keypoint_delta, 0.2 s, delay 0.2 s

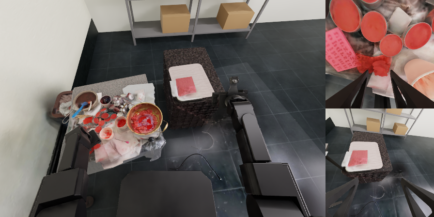R 302 519 384, 8 54 83, 99 -15 0, 99. L -364 708 181, 0 100 0, 75 0 66, 50. Base. Camera 730, 0 87 50, 100 0 0

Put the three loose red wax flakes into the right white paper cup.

R500500500500500500500500500 L500507502496501498503501504 B500500500
